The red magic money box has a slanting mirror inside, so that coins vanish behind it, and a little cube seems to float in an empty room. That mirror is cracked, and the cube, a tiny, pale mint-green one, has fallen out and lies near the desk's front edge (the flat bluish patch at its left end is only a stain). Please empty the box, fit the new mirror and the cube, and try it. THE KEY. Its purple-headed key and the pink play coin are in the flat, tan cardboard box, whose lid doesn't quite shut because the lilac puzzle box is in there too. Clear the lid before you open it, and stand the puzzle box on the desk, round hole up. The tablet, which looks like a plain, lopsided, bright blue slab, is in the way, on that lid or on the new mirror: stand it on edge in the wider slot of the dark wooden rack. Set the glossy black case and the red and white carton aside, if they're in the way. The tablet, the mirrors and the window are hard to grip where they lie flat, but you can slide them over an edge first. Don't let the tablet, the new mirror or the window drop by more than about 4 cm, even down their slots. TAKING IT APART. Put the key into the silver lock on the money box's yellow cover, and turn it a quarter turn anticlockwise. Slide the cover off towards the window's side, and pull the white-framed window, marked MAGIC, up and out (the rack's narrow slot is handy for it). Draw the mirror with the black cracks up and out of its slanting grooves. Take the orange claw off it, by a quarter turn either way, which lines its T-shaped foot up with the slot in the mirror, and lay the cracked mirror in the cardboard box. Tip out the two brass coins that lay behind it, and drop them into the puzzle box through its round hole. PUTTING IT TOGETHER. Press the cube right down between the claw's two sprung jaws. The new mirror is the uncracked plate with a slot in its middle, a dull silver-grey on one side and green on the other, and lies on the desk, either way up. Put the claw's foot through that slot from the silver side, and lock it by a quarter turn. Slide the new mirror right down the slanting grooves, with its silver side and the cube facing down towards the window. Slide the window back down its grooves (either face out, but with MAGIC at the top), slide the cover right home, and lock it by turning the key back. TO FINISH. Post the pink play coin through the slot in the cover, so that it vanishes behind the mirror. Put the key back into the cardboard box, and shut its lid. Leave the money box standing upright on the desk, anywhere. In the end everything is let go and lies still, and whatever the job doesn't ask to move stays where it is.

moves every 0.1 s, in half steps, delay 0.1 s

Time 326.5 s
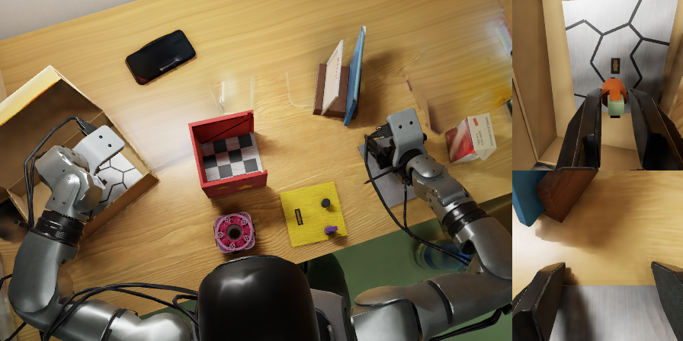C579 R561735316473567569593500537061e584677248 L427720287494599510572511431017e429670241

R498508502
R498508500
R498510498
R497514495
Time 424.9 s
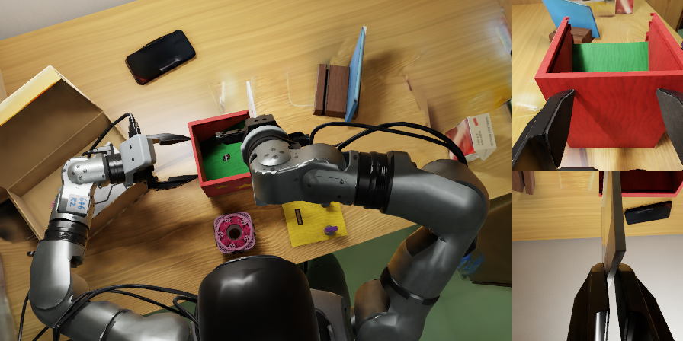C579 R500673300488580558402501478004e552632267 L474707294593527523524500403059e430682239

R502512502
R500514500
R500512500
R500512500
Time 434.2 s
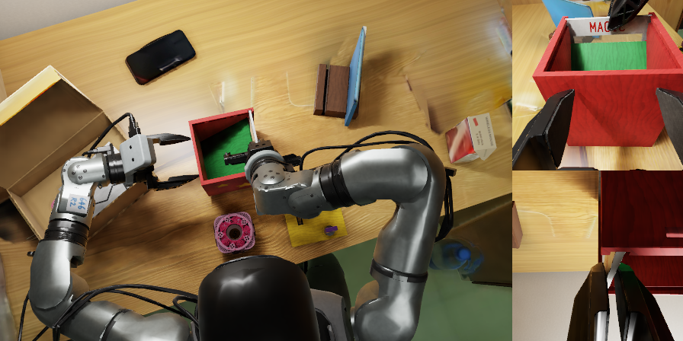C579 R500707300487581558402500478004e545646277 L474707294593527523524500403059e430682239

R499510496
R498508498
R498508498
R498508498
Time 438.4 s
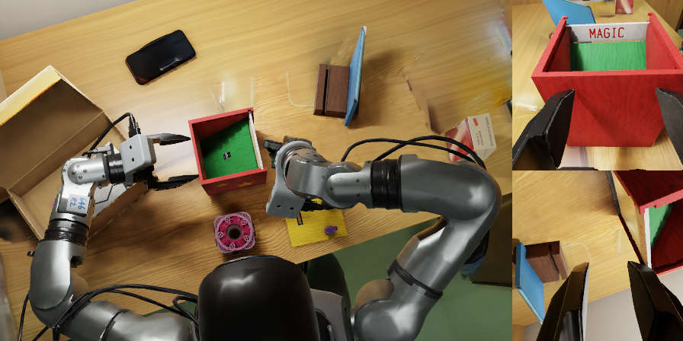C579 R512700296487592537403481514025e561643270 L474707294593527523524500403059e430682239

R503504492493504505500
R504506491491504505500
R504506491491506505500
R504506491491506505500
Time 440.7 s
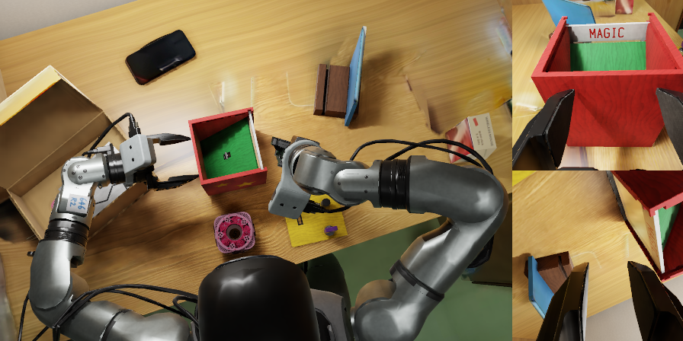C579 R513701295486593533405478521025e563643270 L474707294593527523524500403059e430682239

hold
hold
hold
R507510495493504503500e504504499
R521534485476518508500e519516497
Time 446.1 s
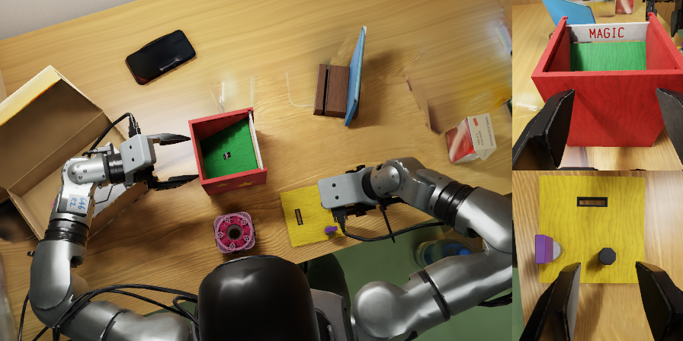C579 R533726278452587489477500597037e580656258 L474707294593527523524500403059e430682239

R490532498
R494528499
R494528501
R494530501
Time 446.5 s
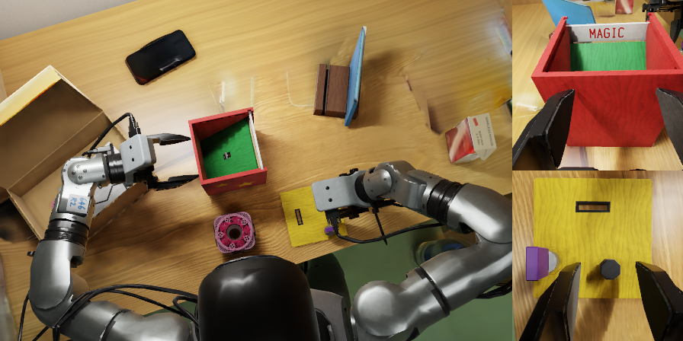C579 R531730277451586488477501597037e579658260 L474707294593527523524500403059e430682239

R496524501
R500514500
R502506500
R502504498500498500462
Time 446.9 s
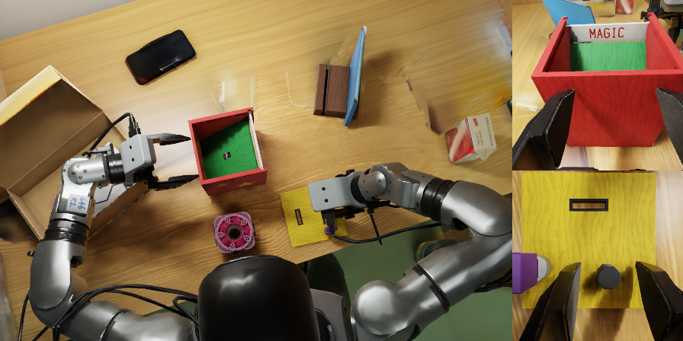C579 R530733278452587489478501598037e578660262 L474707294593527523524500403059e430682239

R502504498500498500462
R502502498500498500477
R502502498500498500486
R502502498500498500486
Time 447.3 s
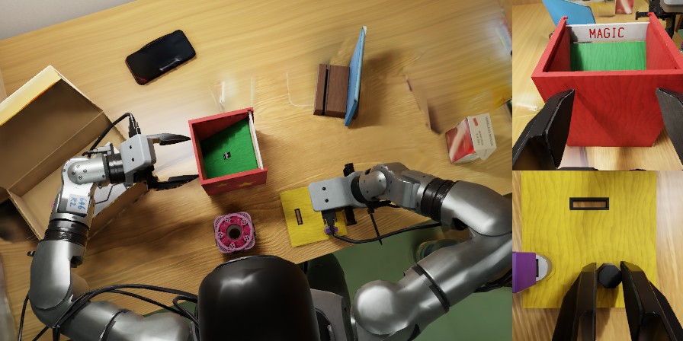C579 R530733278451587489478500598015e578660262 L474707294593527523524500403059e430682239

R502502498500498500486
R502472498
R502442498
R499430504
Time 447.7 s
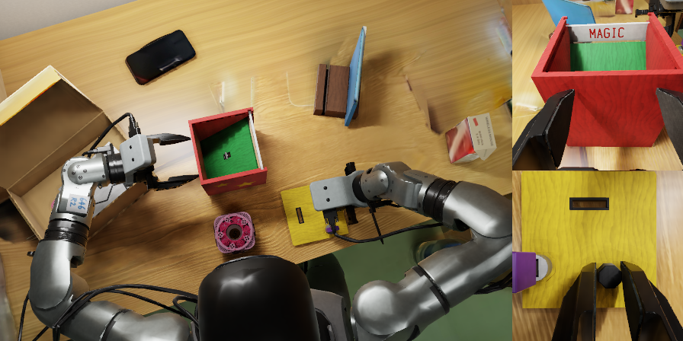C579 R531731279452587490478499598015e578659261 L474707294593527523524500403059e430682239

R493436507
R495446517
R497452526
R497444552498500498490
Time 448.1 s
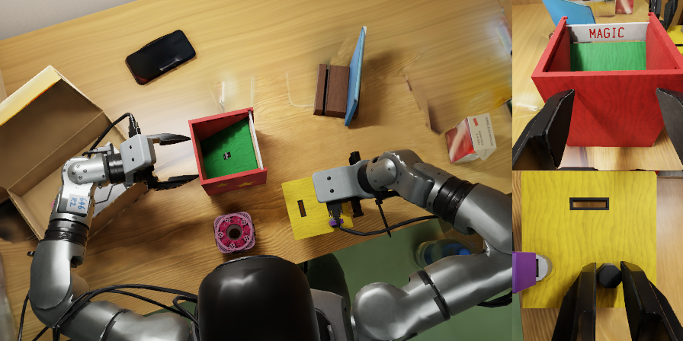C579 R531720281452587489477500597015e579654258 L474707294593527523524500403059e430682239

R496434579
R493446572500504500490
R497466552
R497478538
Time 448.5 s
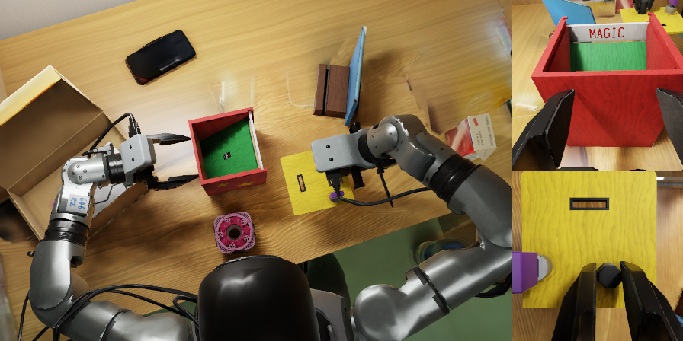C579 R530711291453587488477501597015e576652262 L474707294593527523524500403059e430682239

R494478535504502501490
R493478537
R493478537
R493478537502502500490
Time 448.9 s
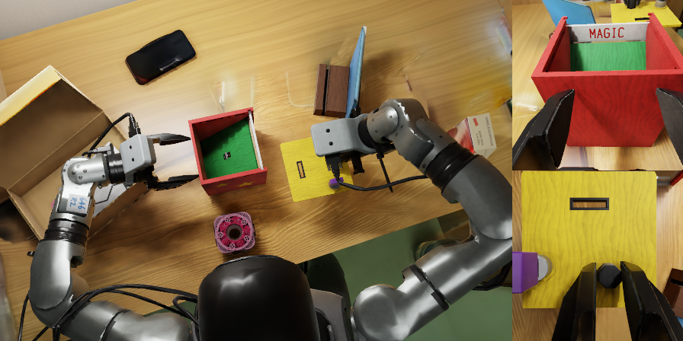C579 R529709296453588489479501598015e574652264 L474707294593527523524500403059e430682239

R493480527
R493480527
R493480529504504501490
R492480535
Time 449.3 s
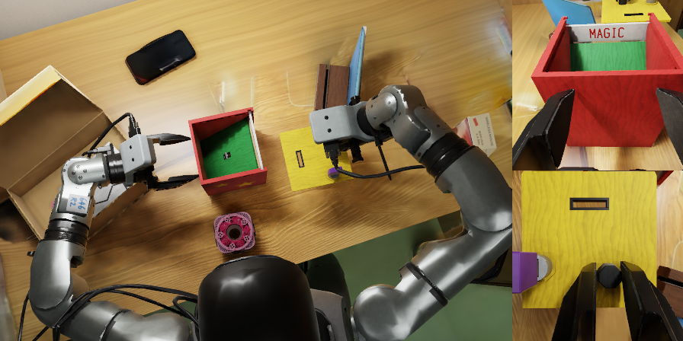C579 R529707301453588489480501598015e572653267 L474707294593527523524500403059e430682239

R492480533
R492482531
R493480527
R495482526504502503490
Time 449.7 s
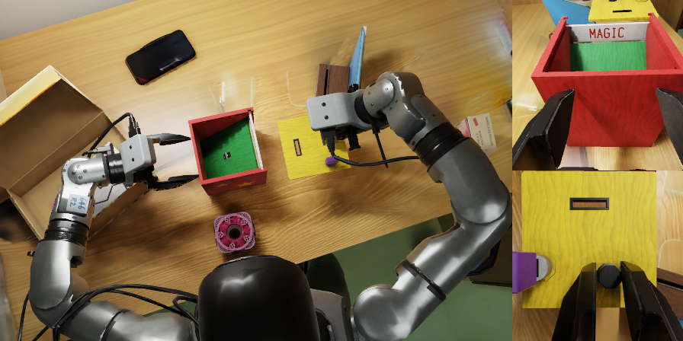C579 R528705305453588490481501598015e569653269 L474707294593527523524500403059e430682239

R496482524
R494482523
R492484521
R495484519
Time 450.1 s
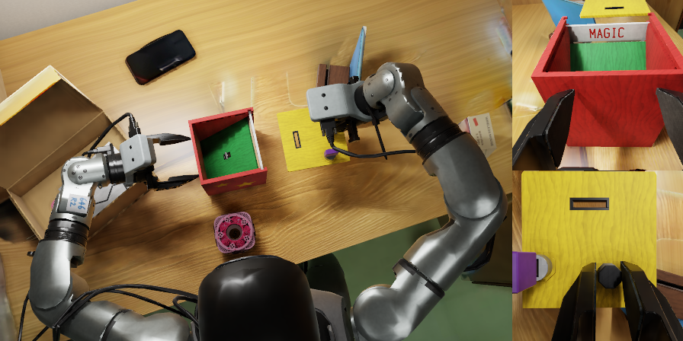C579 R527704308453588490482502598015e567653271 L474707294593527523524500403059e430682239

R495484515
R494486511
R488488508
R487490506
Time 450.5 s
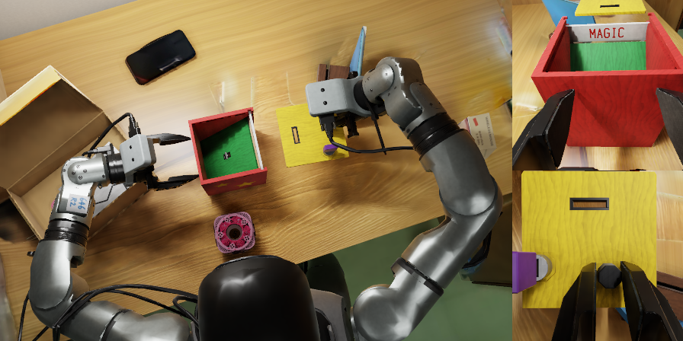C579 R527703309453588490482501598015e566654271 L474707294593527523524500403059e430682239

R487490506
R487490504
R485490503
R485490503
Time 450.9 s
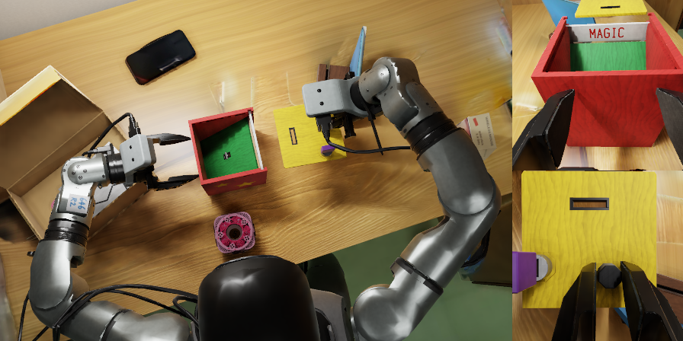C579 R526704309453588490482502598015e566654272 L474707294593527523524500403059e430682239

R485488503
R485488503
R483490503
R483490503
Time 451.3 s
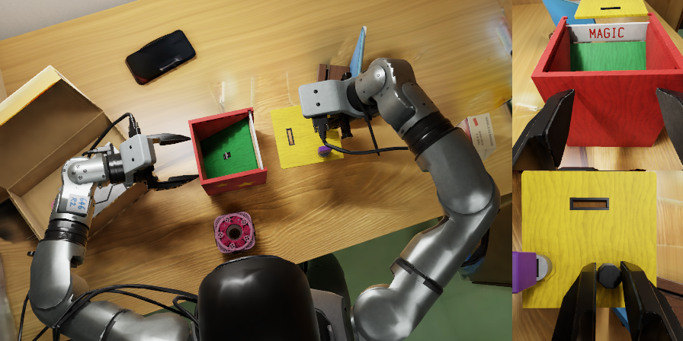C579 R525704309454588490482502598015e565653272 L474707294593527523524500403059e430682239

R485490503
R489488504
R491488505
R491488506
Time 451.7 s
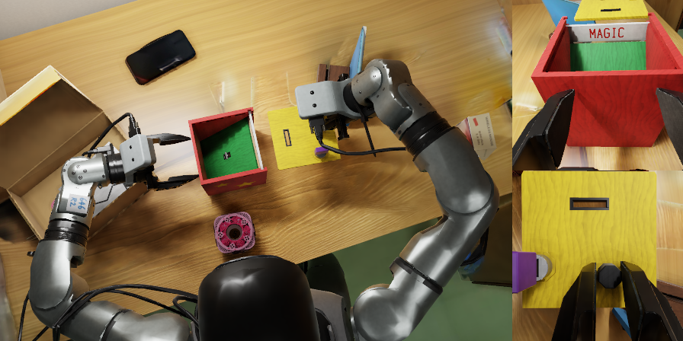C579 R523704308454588490482502598015e565653272 L474707294593527523524500403059e430682239

R493488507
R493488507
R495488507
R495488507
R495488507
R493488507
R493488507
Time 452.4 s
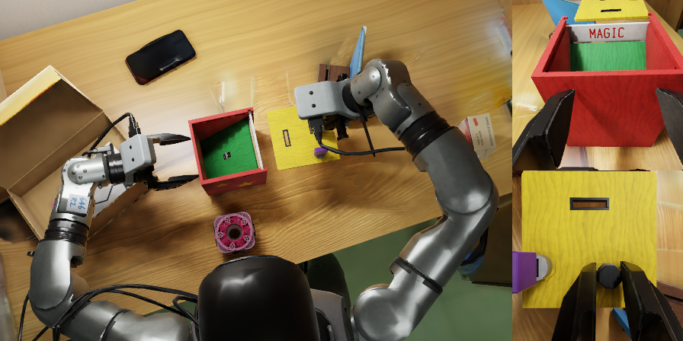C579 R523703308453588490482502598015e565653272 L474707294593527523524500403059e430682239

R495492505
R497492504
R495494503
R495494503
R495494503
R495494503
R497494504
R497494504
R497494504
R497494504
R498494502
R498496502
hold
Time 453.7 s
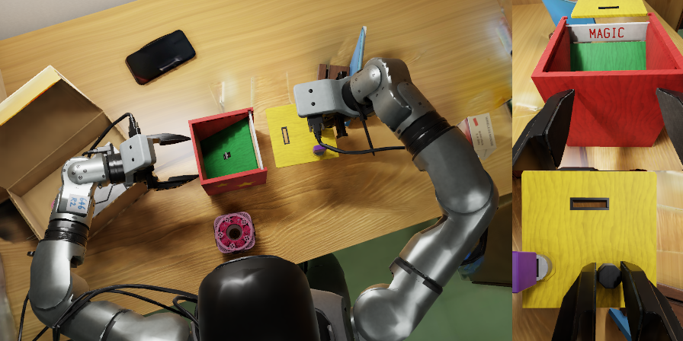C579 R523703309453588491482501598015e565653272 L474707294593527523524500403059e430682239

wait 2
R496496501500502502490
R495496503499504506490
R493496503499504504490
R493498503
R494502499
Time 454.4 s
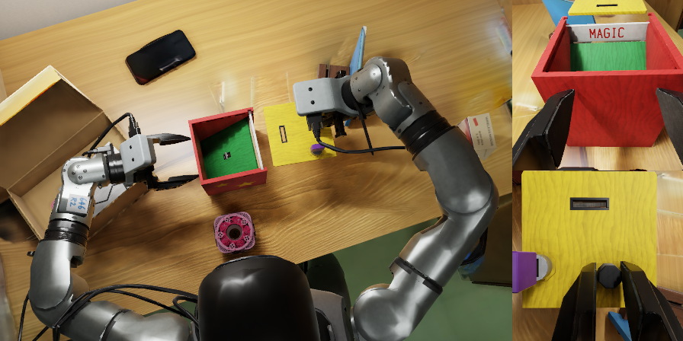C579 R522702309451587491483500599015e565653272 L474707294593527523524500403059e430682239

R492500499
R490500498
R490500498
R490500498
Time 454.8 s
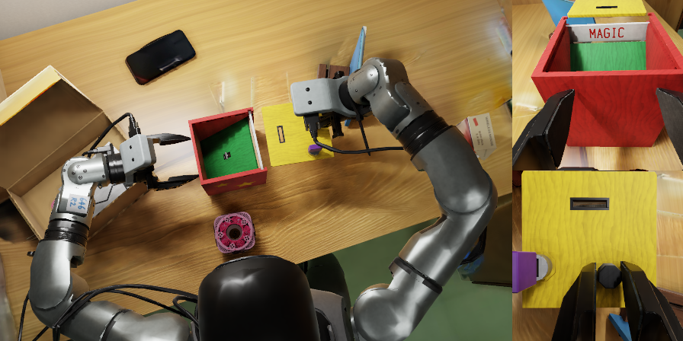C579 R520702309451587491484501599015e564653273 L474707294593527523524500403059e430682239

R492498499
R494498499
R496500499
hold
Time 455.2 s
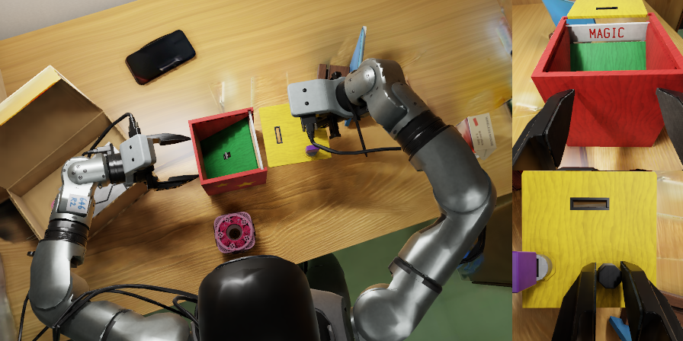C579 R520702309451587491484501599015e564653273 L474707294593527523524500403059e430682239

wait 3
R500500500500498502490
hold
R500500502
R500502500
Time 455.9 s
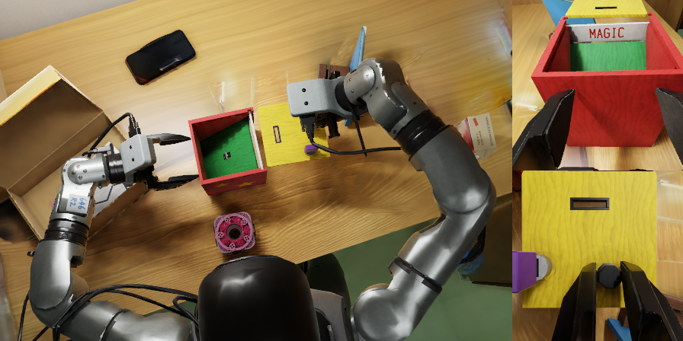C579 R519702309450586492483499599015e564653273 L474707294593527523524500403059e430682239

R498502500
hold
R498502498
R498502498
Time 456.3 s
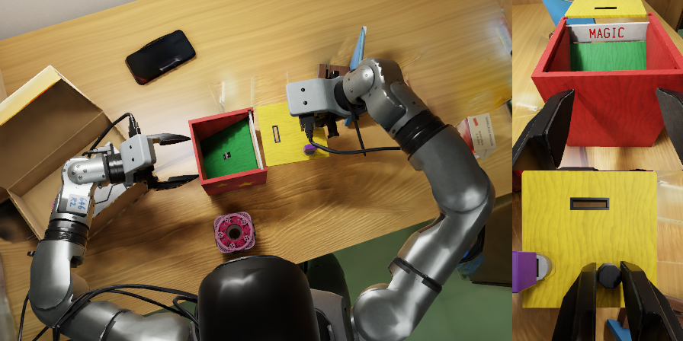C579 R519702309450586492483500599015e564653273 L474707294593527523524500403059e430682239

R496502497
R496502497
R496500499
R498500498
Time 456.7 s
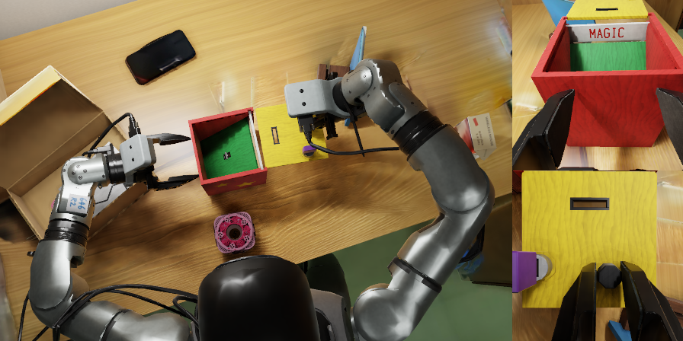C579 R518702308450586491483501598015e563653273 L474707294593527523524500403059e430682239

hold
R501498496
R503498496
R500498498
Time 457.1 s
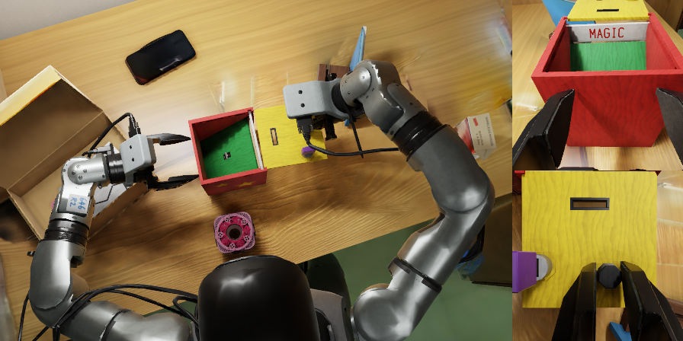C579 R518702308450586491483500599015e563653273 L474707294593527523524500403059e430682239

R498500500500496500490
R496500501
R495498503500494500490
R497500504
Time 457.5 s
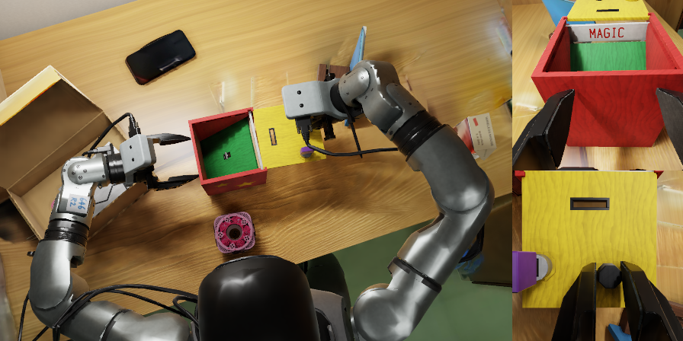C579 R517702308450586491482500598015e563653273 L474707294593527523524500403059e430682239

R495500503500494498490
R495500503
hold
R500498502
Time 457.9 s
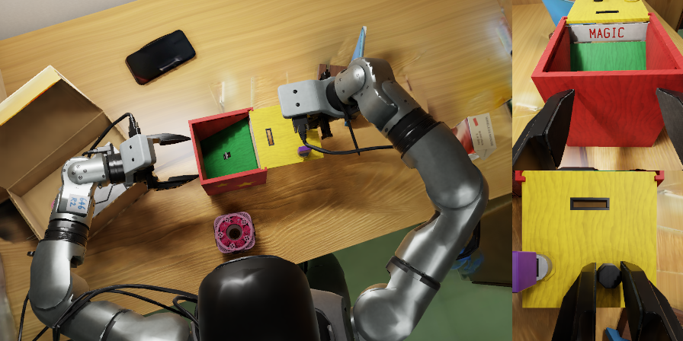C579 R516702308450586489479501598015e562653274 L474707294593527523524500403059e430682239

R498498502
R496498501
R496500501
R496500501
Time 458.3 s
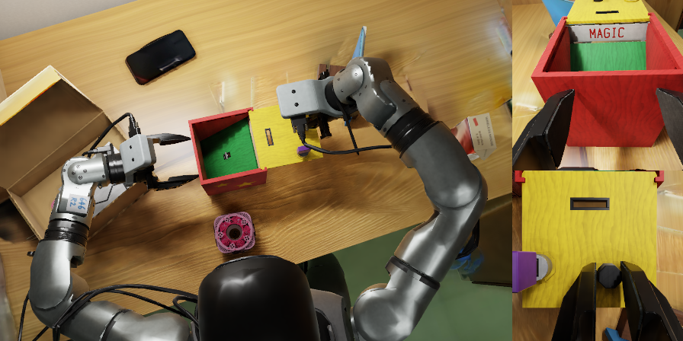C579 R516702308451586489479501598015e561653274 L474707294593527523524500403059e430682239

R494498501
R494498501
R492498501
R492498501
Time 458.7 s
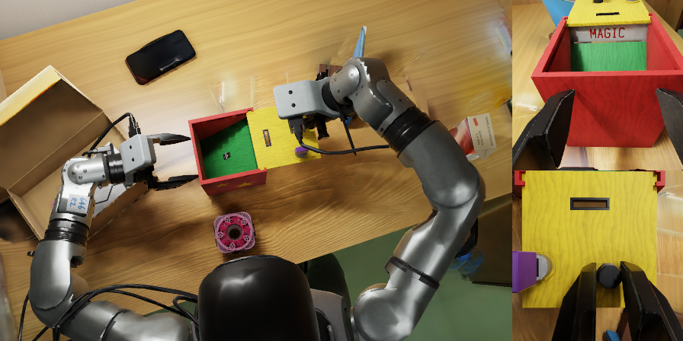C579 R514702308451587488478501598015e561653275 L474707294593527523524500403059e430682239

R492498501
R492498499
R490498498
R490498498
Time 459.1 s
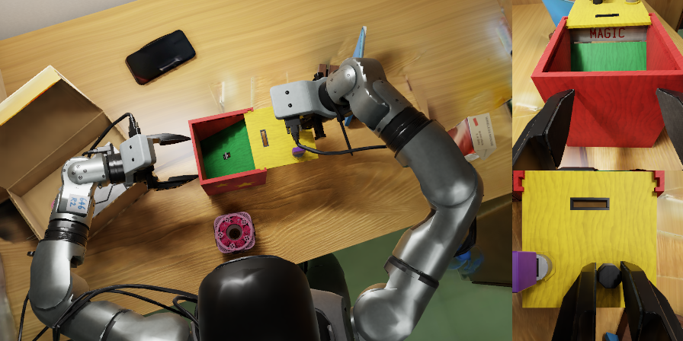C579 R513702308451587488479501598015e560653275 L474707294593527523524500403059e430682239

R490498500
R494498501
hold
hold
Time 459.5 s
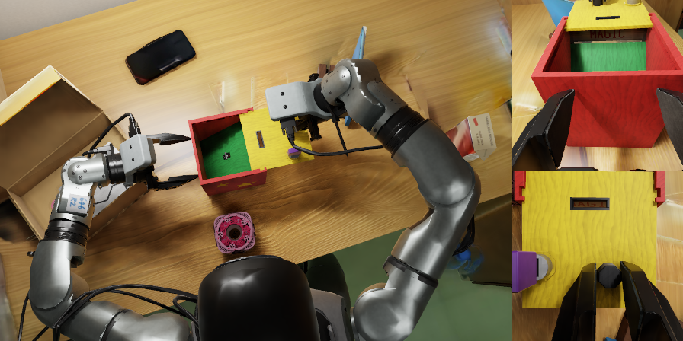C579 R512702307451587488478501598015e559653275 L474707294593527523524500403059e430682239

hold
R494498501
R484500497
R478500496
R475500493
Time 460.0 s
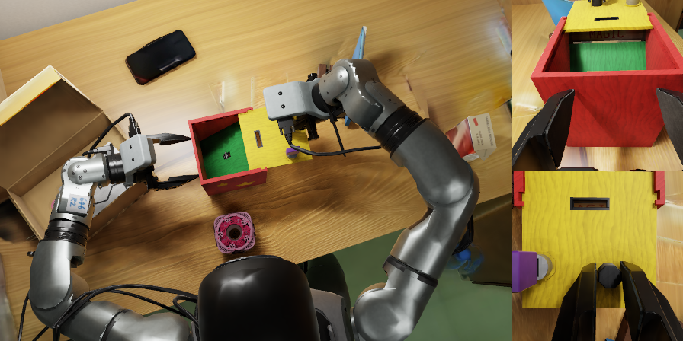C579 R510702307451587488479501598015e559653275 L474707294593527523524500403059e430682239

R479500494
R479500494
R483500495
R483500495
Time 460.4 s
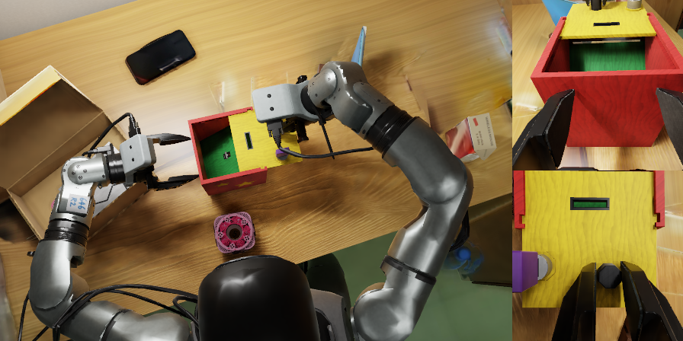C579 R507702307451587489479501598015e557653276 L474707294593527523524500403059e430682239

R481500495
R477500494
R477500494
R477500494
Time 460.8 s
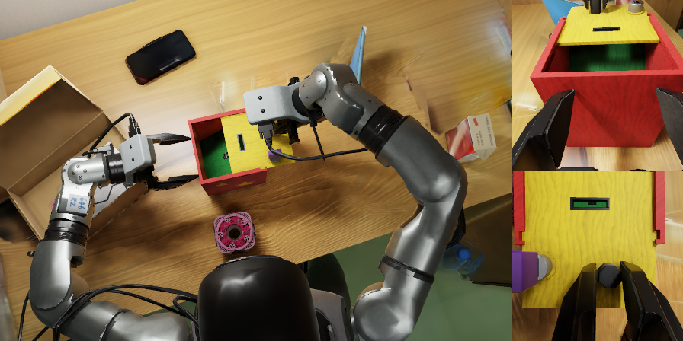C579 R503702306451587489479501598015e555653277 L474707294593527523524500403059e430682239

R477502494
R483502495
R485500495
R485500495
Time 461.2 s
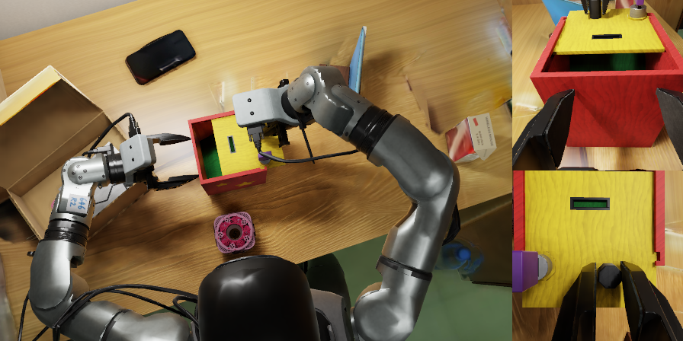C579 R500702305451586489479501598015e552653278 L474707294593527523524500403059e430682239

R480502496
R482502497
R484502497
R486502498
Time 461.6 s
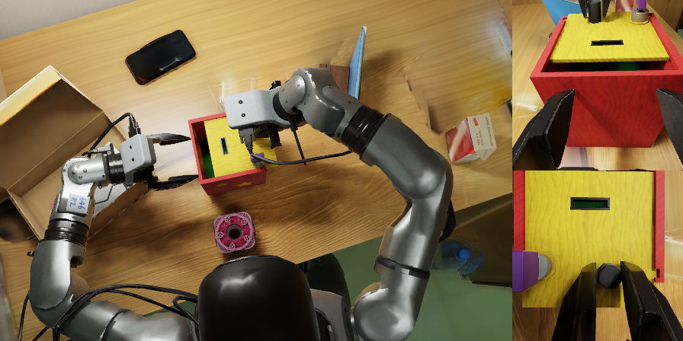C579 R496702304451586488478501598015e550653278 L474707294593527523524500403059e430682239

R488502498
R490502498
R490502498
R492502499
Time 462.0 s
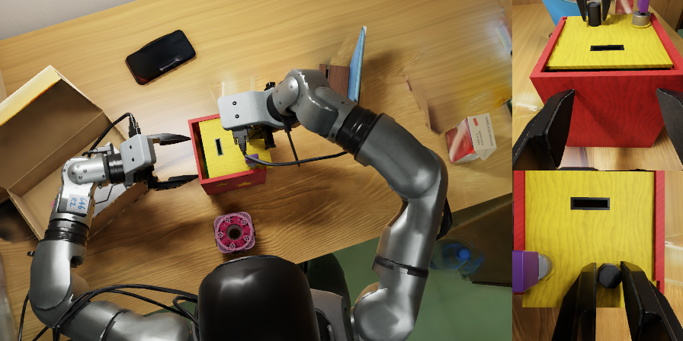C579 R494702304451586488478501598015e549653278 L474707294593527523524500403059e430682239

R492502499
R492502499
R490502498
R492502499
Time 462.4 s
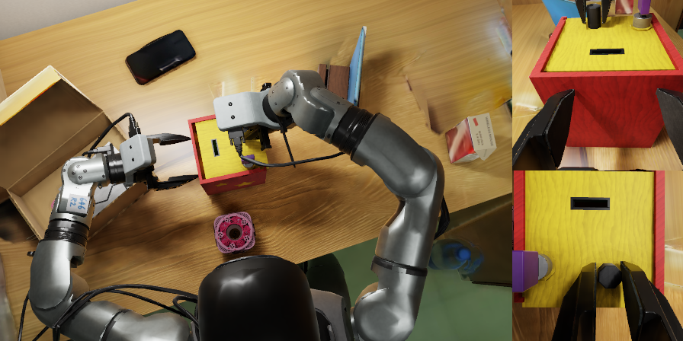C579 R492702303451586489478501598015e548653279 L474707294593527523524500403059e430682239

R494502499
R492502497
R492502497
R490502498
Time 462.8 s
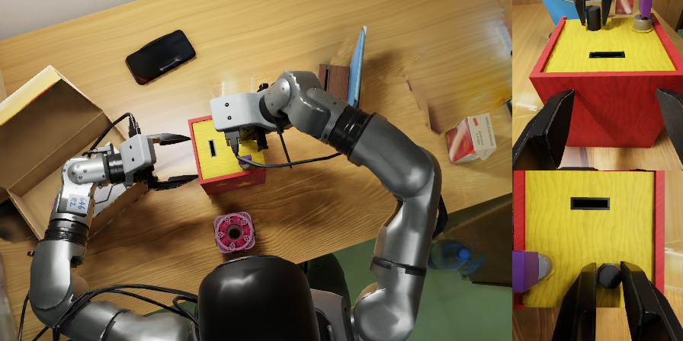C579 R492702303451586489479501598015e547653279 L474707294593527523524500403059e430682239

R490502498
R488502498
R491504496
R491504496
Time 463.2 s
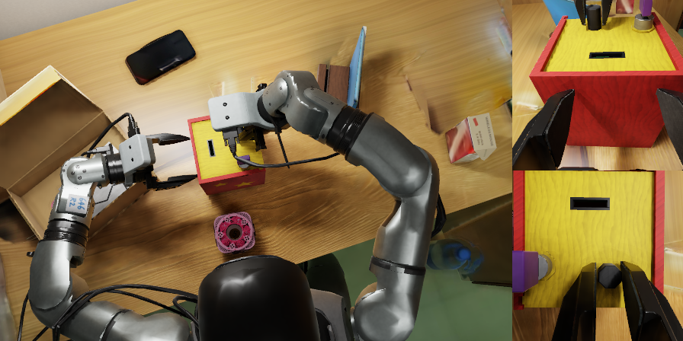C579 R491702303452587489479501598015e546653279 L474707294593528524524500403059e430682239

R491504496
R491504496
R491504496
R491504496
R492504497
R492504497
R491504496502496502516
R491504496502496502516
R493504495500496502512
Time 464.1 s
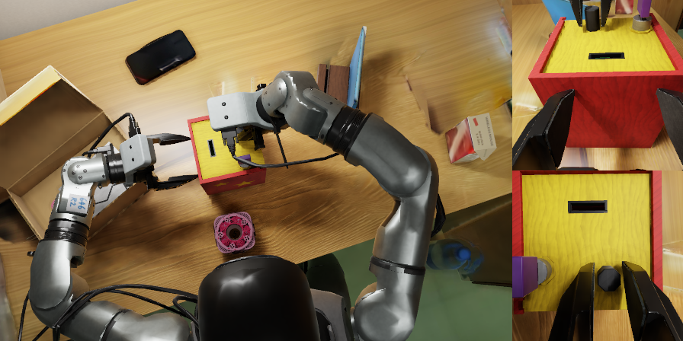C579 R490702303451586489479500598022e546653279 L475707294593527523524500403059e430682239

R502504498
R502504498
R502506498
R502506498
R504504499496500513500
R506502499493500529500
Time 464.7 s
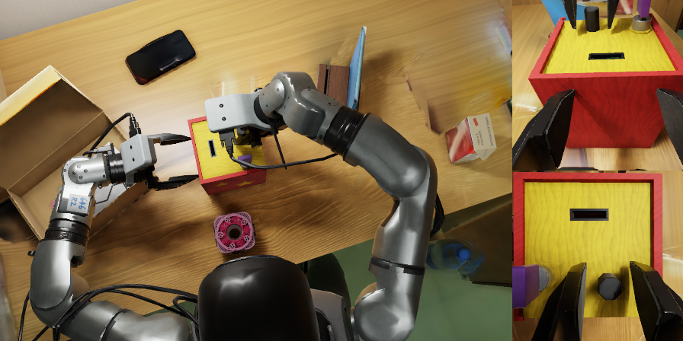C579 R490702303449585489478500598029e547654279 L475707294593527523524500403059e430682239

R507498497491498537500 L486496498
R501494496491496537500 L476494496
R497494495495496530500 L474492495
R499494496494498532500 L478486496504502503500
